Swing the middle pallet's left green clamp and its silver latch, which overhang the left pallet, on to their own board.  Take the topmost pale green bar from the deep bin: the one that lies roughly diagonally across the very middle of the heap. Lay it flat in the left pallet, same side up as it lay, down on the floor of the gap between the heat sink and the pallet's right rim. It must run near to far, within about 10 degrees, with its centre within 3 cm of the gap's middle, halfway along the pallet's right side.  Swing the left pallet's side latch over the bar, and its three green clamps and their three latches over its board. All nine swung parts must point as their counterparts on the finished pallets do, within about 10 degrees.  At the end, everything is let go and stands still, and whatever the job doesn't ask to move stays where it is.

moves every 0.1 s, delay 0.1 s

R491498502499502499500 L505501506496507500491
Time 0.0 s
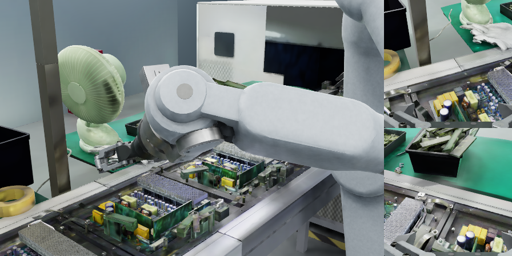C518 R619578610422556527532499595102e702550505 L468579433461557572588500548102e585549368

R483496503499504498500 L510503512493515499491
R471491503500505498500 L511504516491519499483e467470468
R466490504499507497500 L510506514491518499488e465465468
R463488503499507497500e530468529 L511506515491518498483
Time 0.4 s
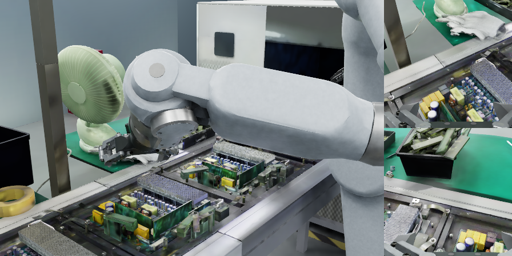C518 R613577612427560532540500592102e703549508 L472579438475564573596503529089e575542361

R462487503499506497500e559424550 L511506515491518498488
R467498499497506494500e556410565 L510505516491518499483
R465501497496506493500e531425571 L510506515491518499488e456461484
R464499497497506493495e510446570 L510505516491518499484e453456486
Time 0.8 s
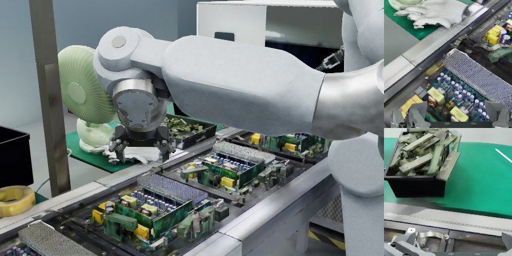C518 R599572616432562540551501586102e715531525 L476580445495573568600504503070e559531354

R464496498498505494495 L510507515491518498489
R465494499498505496492 L510507516491518498484
R464492501499505497495e479476560 L509506516491518499489
R463492502499503497491e475464563 L510506519489515503483e454462507
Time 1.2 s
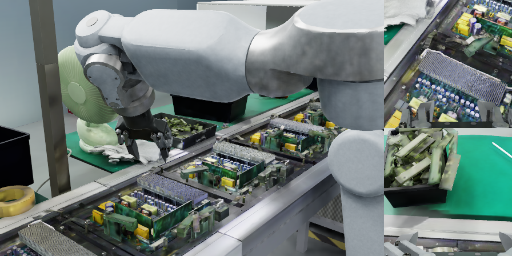C518 R585570616441568544560501580096e713515551 L480583451512581557597501477053e539516352

R464493502499502496493 L511507520487512506488e457460509
R467493505499503496488 L516506522485512507482
R467493505499503496491 L515506523485512507487
R468494507500503496486 L516507523485512507482
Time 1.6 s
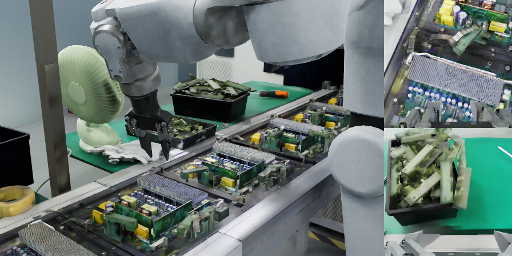C518 R571567617446571544565502576085e700496575 L483585459513592538592503461034e521501357

R470495507500503495490 L515507521486512507488
R482499504500501497494 L511505513491508504492
R483498504501501498490e472483511 L510506510492506503489
R483500503499502498491 L508507510492506504490
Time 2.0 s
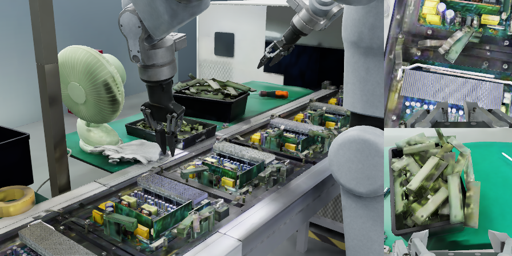C518 R561565619451574546568500573073e680471588 L487587467509597521586503449018e505487370

R480496502500501498494 L509504511492507504493
R486497503500501499500 L507504507494505503500
R490499502500501499495 L505503508495504503490
R493499502499501499495 L505503507495504502491e486480528
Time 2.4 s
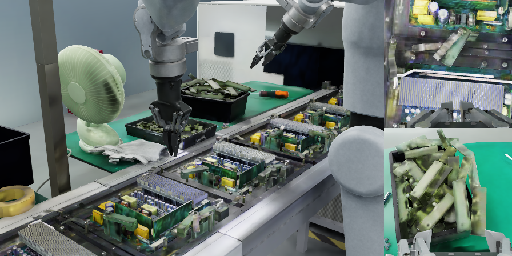C518 R554565620453575546570500572065e671466591 L489589471504599511582502442007e496478381

R494499501 L505502507495504502500e487480528
R495499502 L503502504496503502500
R495500500 L502502504497502502500
R495500500500501500500 L502503503496502502500e494476527
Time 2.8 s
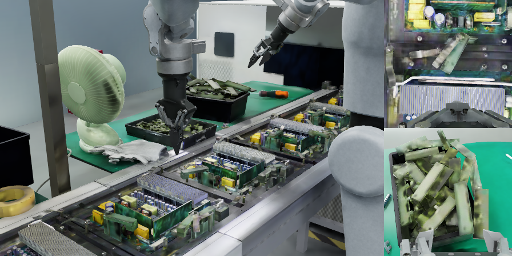C518 R552564620454576546570500571061e668465592 L491590474502600505579501439000e492471392

R495499500 L501502503496503502500
R496499501 L501502502497502502500
R498500501 Le499489513
hold
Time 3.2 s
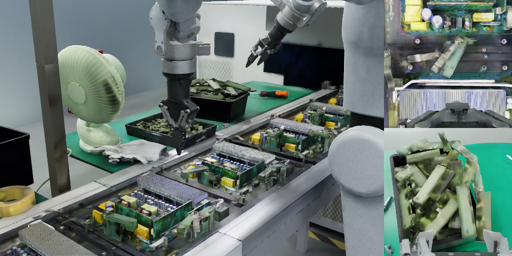C518 R551564620454576546571500571061e666464593 L492590475500600501577501436000e490464401

hold
hold
hold
R497501500500502500500 L509510505
R494502501500503499500 L518521510
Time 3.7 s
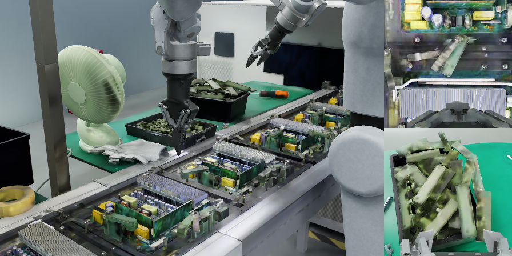C518 R551564620455576546571500570061e664464593 L492591476499600501577501437000e489463403

R491503500501503499500 L520527507
R490503501502504499500 L516528505
R490504499501505498500 L508526503
R488504500501505499500 L502524502e495502525
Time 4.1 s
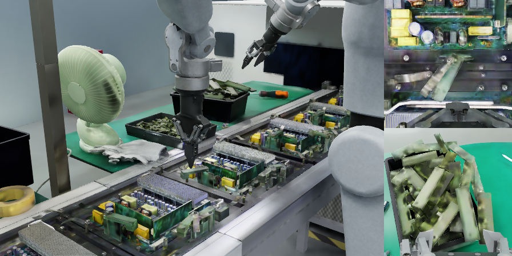C518 R547565621459576550575498566061e657462594 L499601479500600500577501436000e486463415

R486504501501505499495 L493514511e498493530
R488506500501506498495 L485505517
R487504500502505499495 L485500526
R487505500502505499500 L491500530e502492536
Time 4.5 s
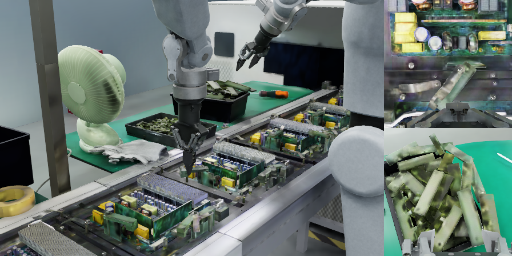C518 R543567621464576554580496559057e645461596 L497606484500600500577500436000e485462426

R488505501501505498500 L501500531e504489541
R487504500501505499500 L504499529
R487504501501506499500 L513500523
R487505500501506498500 L520500521e506495529
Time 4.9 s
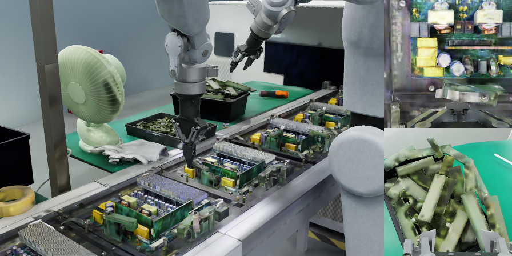C518 R538569621470576558585493552056e635462596 L498606495499600500577500436000e487460439

R486504501502505499495e477511501 L526500513e508491529
R487504501502505499495e480514502 L528500506
R488506500501506499495 L524501497
R486505500501506499500 L523500496e507491515
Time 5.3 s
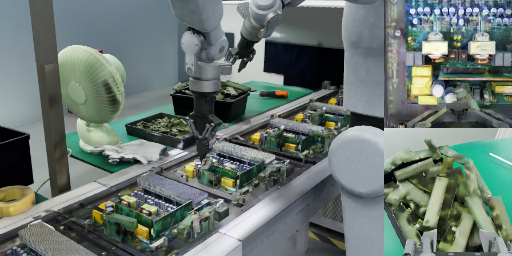C518 R533571621477575562589490545052e625465596 L507606500499600501577501437000e489458448

R486505501501505499500 L516500496e511485518
R487504501501505499500e482515499 L508500495
R488504501501506499500e484517500 L499486497499500500514
R488505500501505499500 L495471500499500499506e518466500
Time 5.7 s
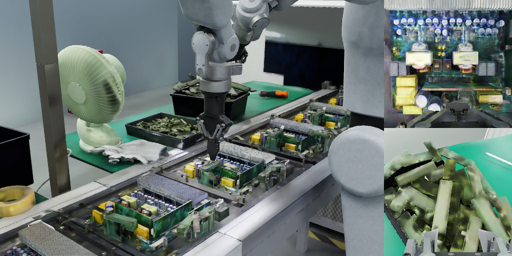C518 R528572622483574565592488538050e616469595 L513605498500600500577500436001e492454452

R491504500501503499500 L493474503e521465505
R493503501500503500500 L487477504504503498511
R493503501500504500500 L483475503506506494513
R492502501501504499500 L477472506507505493510e505482470
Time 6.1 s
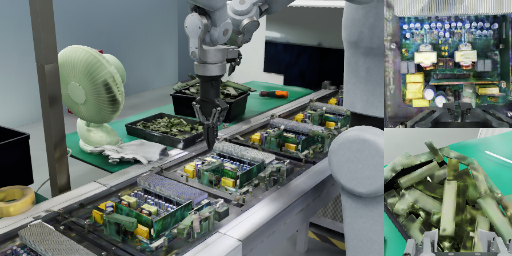C518 R525574622487574566594487533050e611472594 L510595500504600503575499433010e497443450

R493502500501503499495 L475473508507505494520e504487472
R495502500501502500495e494510499 L475475508507504495518
R496502500500502500500e496510501 L479479507506503495513
R497502499 L483483506505503496500
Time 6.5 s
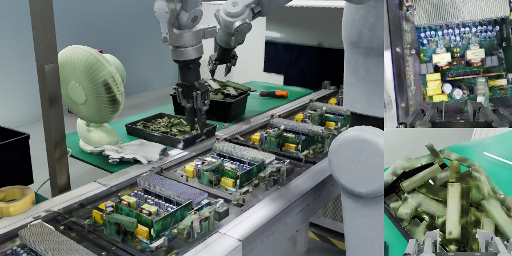C518 R522575622490573568595486529046e606474593 L502584502514598512569499428031e498438438

R498500501 L487489504503502498500
R498501500500501499500 L489491503502501499511
L491491502502501498511
R498501500 L490492503502501498508
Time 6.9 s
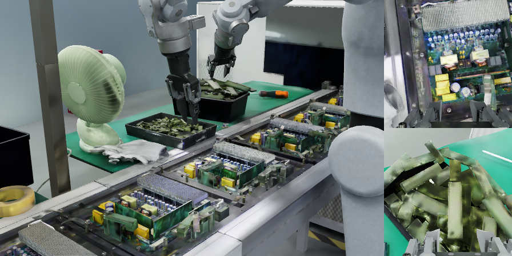C518 R522575622492573568595486527046e605476593 L499579504519597515566499425039e498438434

R499501500501501500500 L491494502502501499500
L493495502
R499500500 L494495501502501499500
R500500501 L494495502
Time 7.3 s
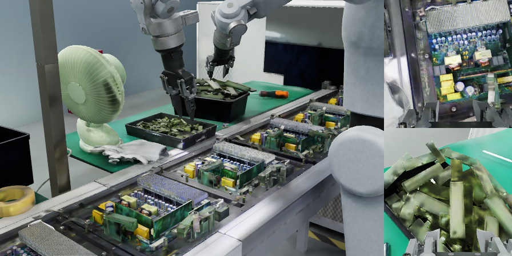C518 R521575622492573568595486526046e604476592 L496577505521596517565499424043e497438432

L493496501501500499500
R499500500 L495495501
L496497501
L497499501e498503495
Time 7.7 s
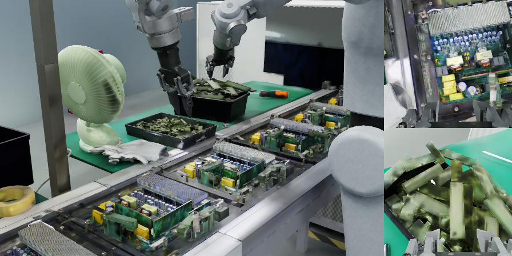C518 R521575622492573568595486526046e604476592 L495575505522596518565499424043e497438431

Le498503496
hold
hold
hold
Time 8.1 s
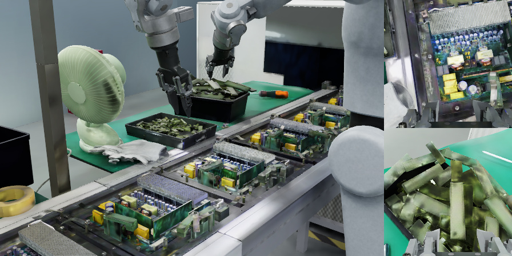C518 R521575622492573568595485526046e604477592 L494575505522596518565500424043e497439430

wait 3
R501508506499500500500
R501516511498500500500
R502516512498500500495
R503512511499501500495
R501509509
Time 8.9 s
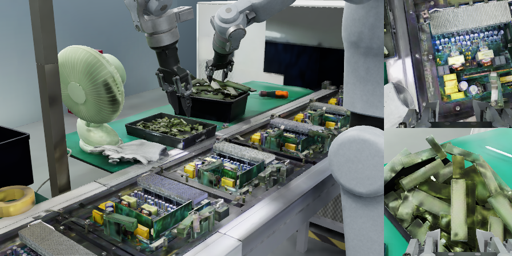C518 R521580625492574567595486527043e604479593 L494575505522596518565500424043e497439430

R501509508
R500509507e502511502
R500509507e501511502
R501506504500500500460
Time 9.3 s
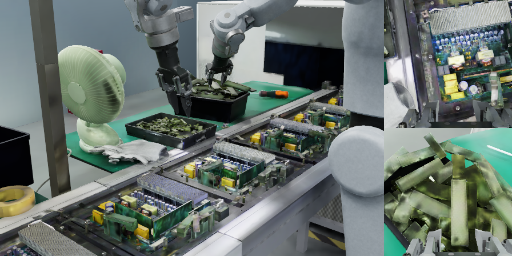C518 R520584628492574567595486527041e604482593 L494575505522596518565500424043e497439430

R501501503500500500460
R501500501500500500471
R500500501500500500480
R500500501500500500480
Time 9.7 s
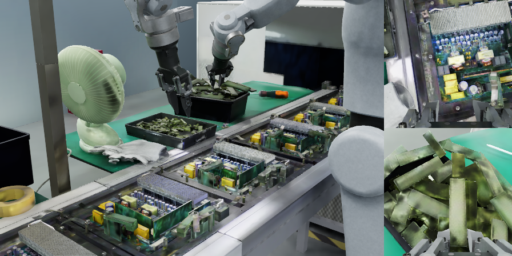C518 R520585628492574567595485527022e604483593 L494575505522596518565500424043e497439430

R501500501500500500480
R500491501
R500482500
R499476496500497500490
R498478491499494500490
R498481484499489500490
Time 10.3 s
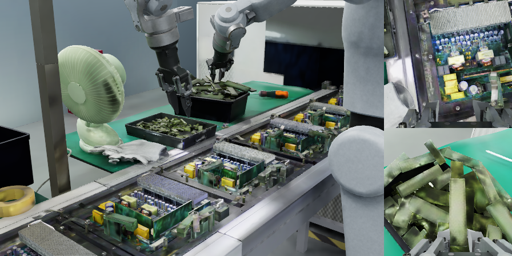C518 R521579627491574566594485530022e607479594 L494575505522596518565500424043e497439430

R497482478498485500490
R498484476498484500490
R498485479499485500490
R500491488499492500490
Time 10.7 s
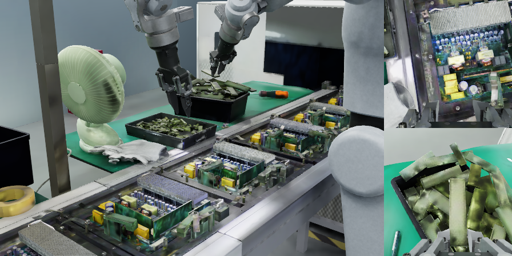C518 R519572620478576561586486548022e613474595 L494575505522596518565500424043e497439430

R500496496e505502502
hold
hold
hold
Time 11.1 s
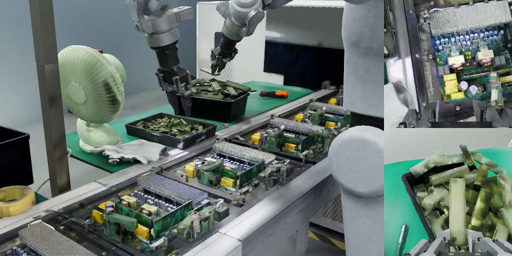C518 R519570617475576560584486552022e616473596 L494575505522596518565500424043e497439430

hold
R501502487500494499490
R502503474499488499490
R503505464498484499490
R504505463498484499490
